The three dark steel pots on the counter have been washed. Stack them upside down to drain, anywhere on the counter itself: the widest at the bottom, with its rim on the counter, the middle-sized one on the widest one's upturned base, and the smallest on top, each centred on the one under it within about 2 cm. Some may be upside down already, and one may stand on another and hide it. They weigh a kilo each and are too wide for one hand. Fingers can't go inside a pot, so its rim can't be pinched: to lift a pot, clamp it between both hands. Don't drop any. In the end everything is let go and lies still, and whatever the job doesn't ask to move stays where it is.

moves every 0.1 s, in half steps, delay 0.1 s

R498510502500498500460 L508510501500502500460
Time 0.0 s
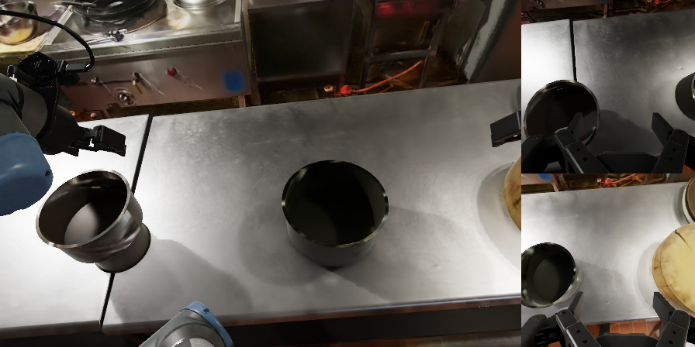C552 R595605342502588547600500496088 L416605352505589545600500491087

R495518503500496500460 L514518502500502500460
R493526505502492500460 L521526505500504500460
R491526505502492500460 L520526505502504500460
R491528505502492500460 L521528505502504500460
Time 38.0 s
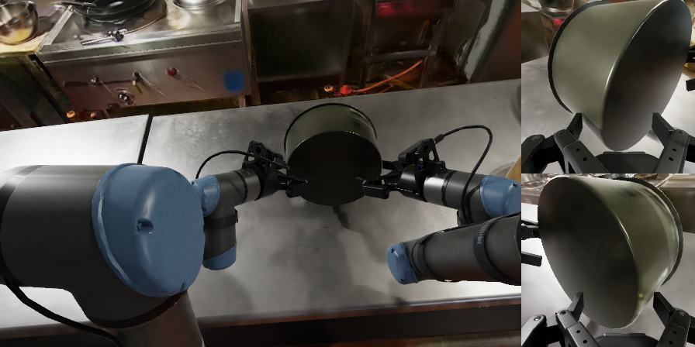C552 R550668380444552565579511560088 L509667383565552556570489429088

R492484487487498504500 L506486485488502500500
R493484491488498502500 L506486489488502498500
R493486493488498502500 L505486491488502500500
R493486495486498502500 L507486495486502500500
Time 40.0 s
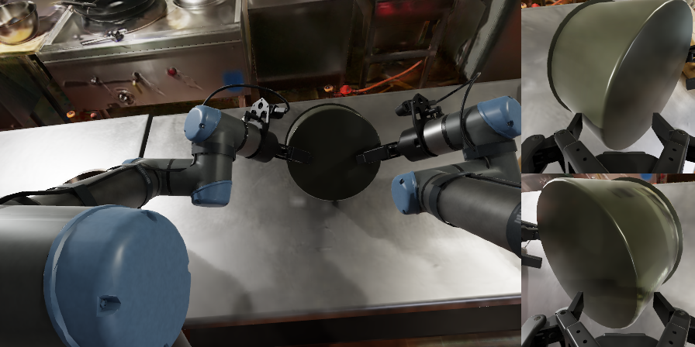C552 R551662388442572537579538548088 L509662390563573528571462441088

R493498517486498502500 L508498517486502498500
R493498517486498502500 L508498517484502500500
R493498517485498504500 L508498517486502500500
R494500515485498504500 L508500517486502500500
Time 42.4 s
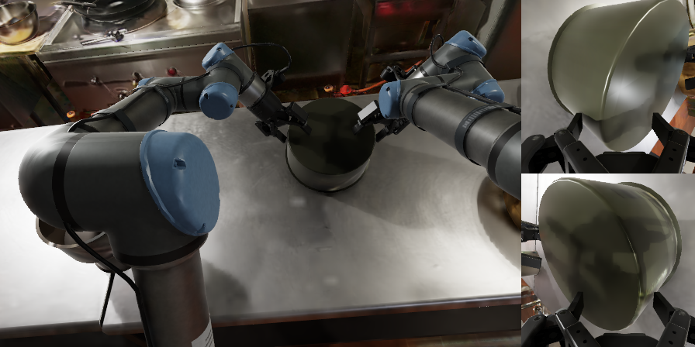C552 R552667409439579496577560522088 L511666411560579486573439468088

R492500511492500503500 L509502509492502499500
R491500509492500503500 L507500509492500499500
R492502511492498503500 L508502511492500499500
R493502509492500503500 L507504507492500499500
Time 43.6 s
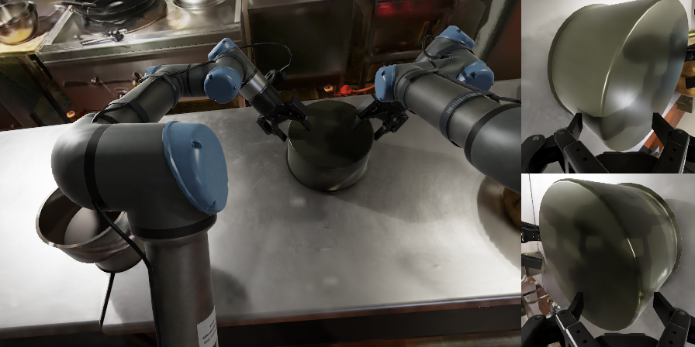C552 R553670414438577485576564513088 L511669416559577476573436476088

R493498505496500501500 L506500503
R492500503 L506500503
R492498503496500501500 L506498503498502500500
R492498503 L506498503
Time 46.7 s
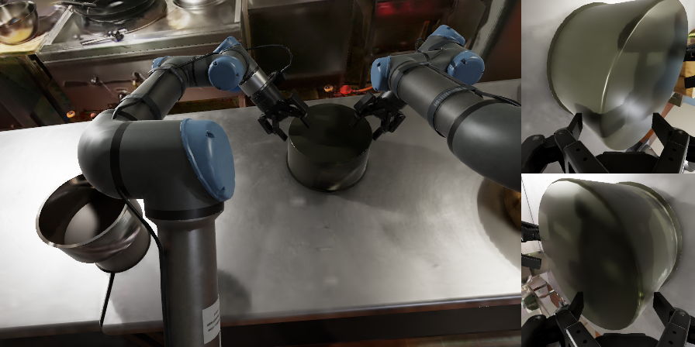C552 R553673418437574475575566505088 L512673420559573466574434485088

R493500505496500501500 L505502505
R493502503 L506502503496500499500
R494500501 L504502501
R496500499 L502502500
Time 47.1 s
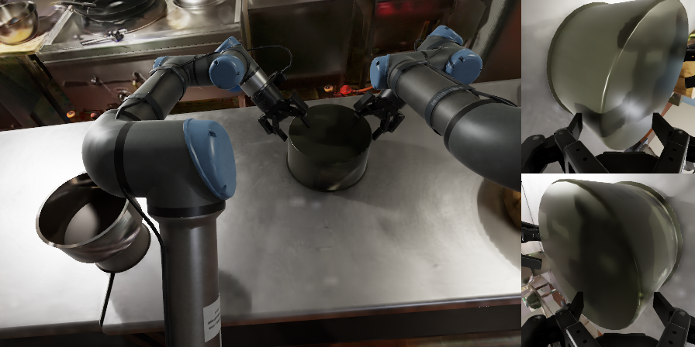C552 R553674418437573474575566503088 L512674421559573464574434486088

R500498500 L498500500
R504500499 L494500501
R504500499 L494500501
R506500499 L492500501
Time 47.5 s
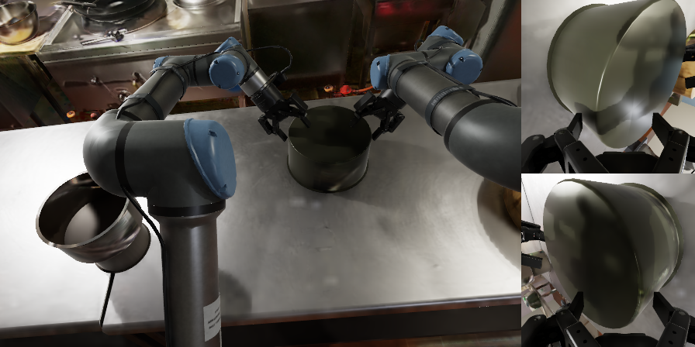C552 R553674419437573474575566503088 L511674421559572464573434486088

R507500497 L492500501
R508500499 L488500500
R508500499 L490500501
R508500499 L490500499
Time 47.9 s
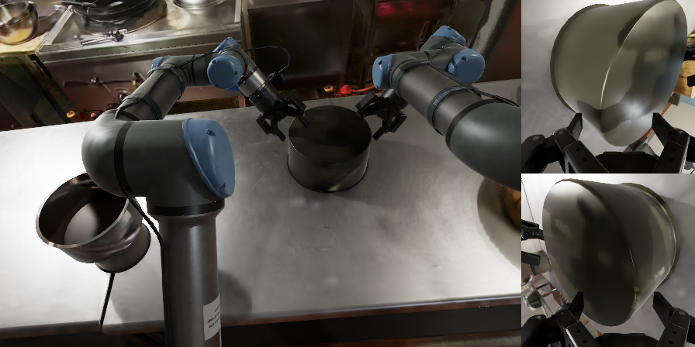C552 R555674418437573474575566503088 L510674422559572464573433486088

R507500497 L492498499
R506500499 L492498499
R506500499 L492498501
R506500499 L492498501
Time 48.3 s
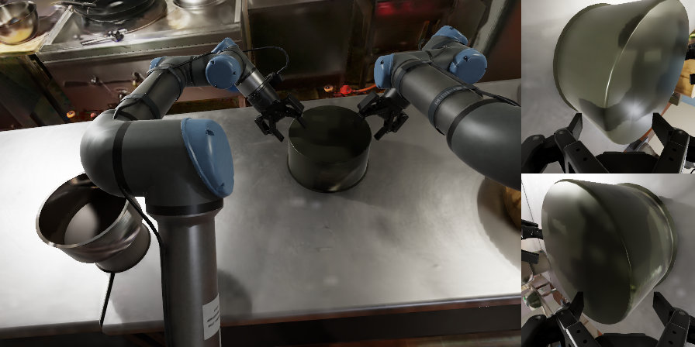C552 R556674418437573474575566503088 L509674422559572464573433486088

R506500499 L492498501
R506500499 L494498501
R506500499 L494498499
R506502499 L492498499
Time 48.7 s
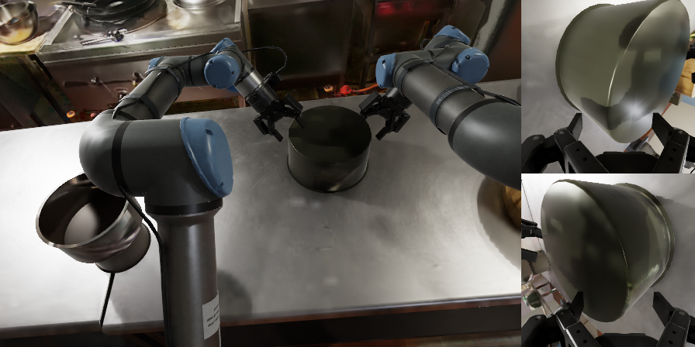C552 R557674418437573474575566503088 L508674422559572464573433487088

R506502499 L492498501
R506500499 L492498501
R504500499 L492498501
L494498501
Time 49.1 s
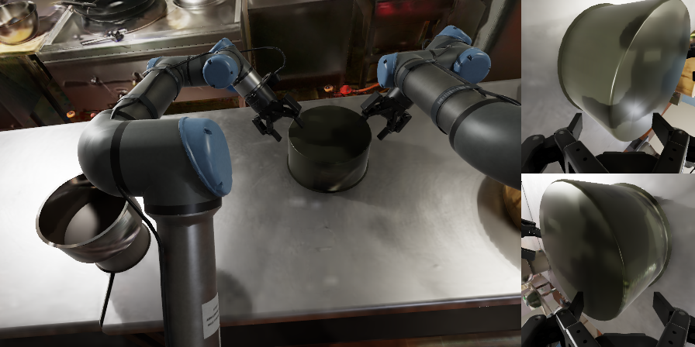C552 R558674418437573474575566503088 L507674422559572464573433486088

L496498499
hold
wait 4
R505494495500500498500 L491496495
R508490489501502496500 L481490489502496500500
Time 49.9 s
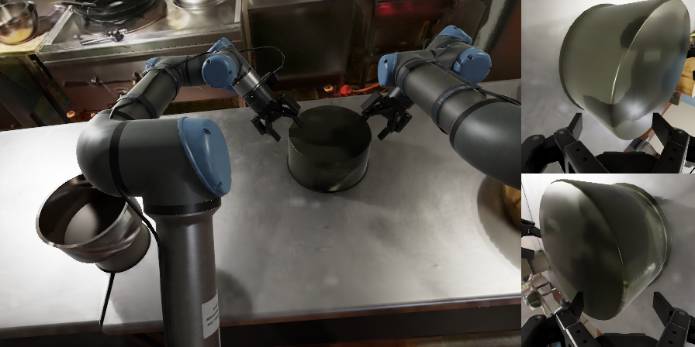C552 R558674418437573474575566503088 L506674422559572464573433486088

R510484485501502494500 L474486486504494503500
R508480489503502494500 L474486486504494503500
R508478489503502494500 L473486488504494503500
R508480489503502494500 L472486486504494503500
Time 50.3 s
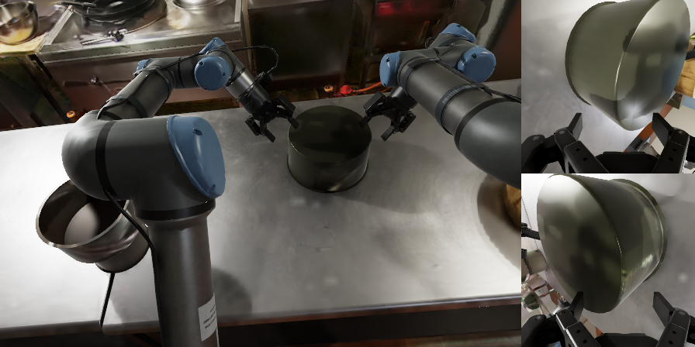C552 R560672416439575474577564503088 L502672419559574467575435487088

R508480489503502494500 L474486486504494503500
R501482490505502495500 L474488486504494503500
R496480487505504495500 L476490486504494503500
R492482487505504495500 L474488486504494503500
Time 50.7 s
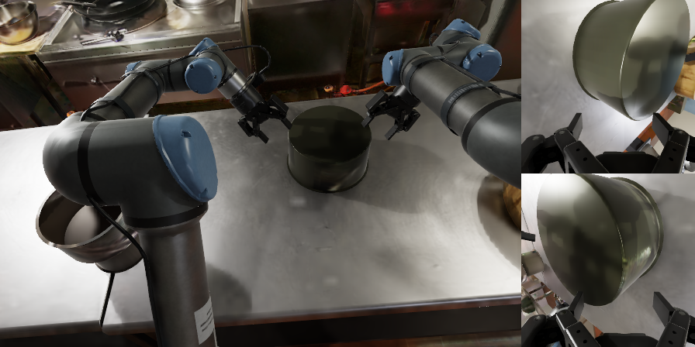C552 R561670414441577476579561502088 L497669417559575471576436489088

R492482489503504494500 L474488484504494503500
R492482489503502494500 L474488484504494503500
R492482489503502494500 L474488484505492505500
R494482487503502494500 L474488486505492505500
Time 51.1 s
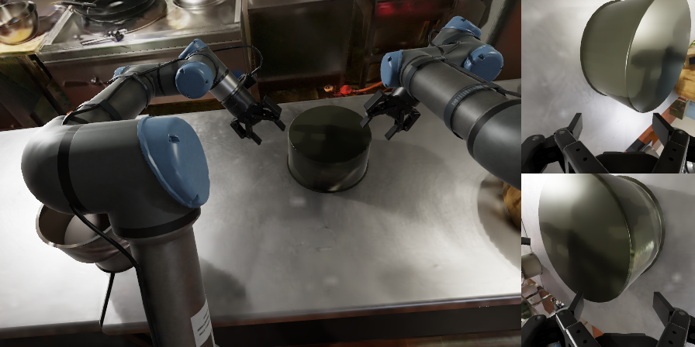C552 R560667411443580479581558501088 L493667414559577475577437490088

R493484489503502494500 L474490486503494505500
R489484490503502494500 L476490486504494503500
R483484490503502494500 L476490484503494505500
R479484489503504494500 L474488484503492505500
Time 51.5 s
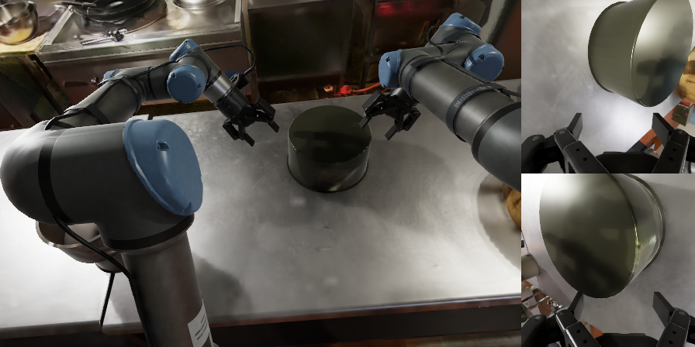C552 R558665409446582480583555501088 L488665411558579479579440492088

R480484487503504494500 L474490484503494505500
R481484489503504494500 L472490484503492505500
R482484487 L474490482505494505500
R481484489503502496500 L474488484503492505500
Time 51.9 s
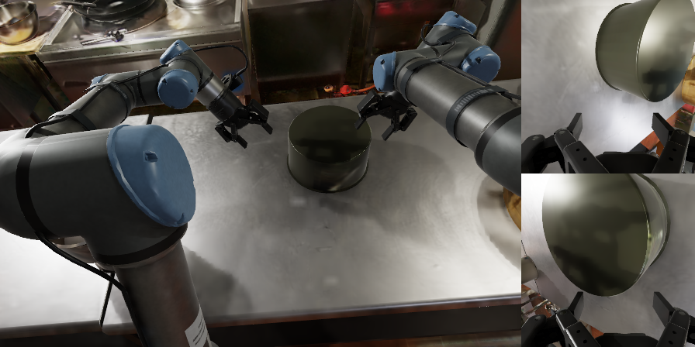C552 R555663407448584482585552500088 L483663408556581484581442494088

R481486489503502496500 L476490486503494505500
R479486489503504494500 L476490486503492505500
R477488489 L474492484503494505500
R475488488503502496500 L474490482503494507500
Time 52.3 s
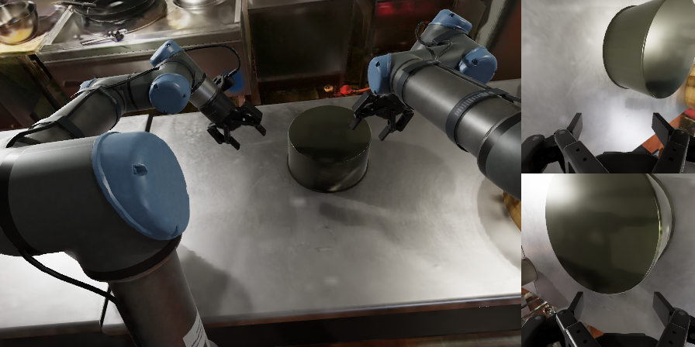C552 R552662405450585484587550499088 L479662405554583488583445496088

R475488490503502496500 L472492482503494507500
R473488488 L474490482503492507500
R473486488503504496500 L472492484503492505500
R473488488 L474490484503492505500
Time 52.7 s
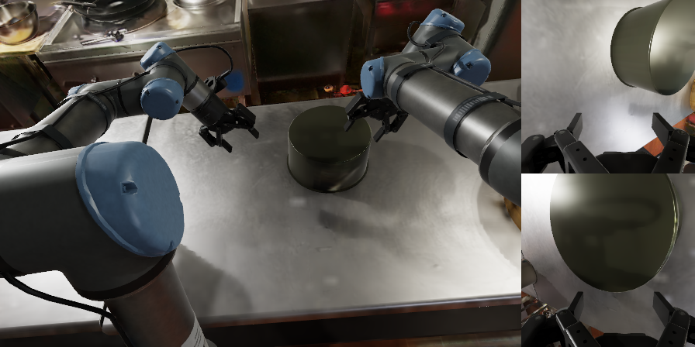C552 R548660403452587485588548498088 L474660402552585492585448498088

R477488491503504496500 L476492484503494505500
R475490490 L476490484503494507500
R473488490 L476492484503494507500
R469488488502500498500 L474492482503492507500
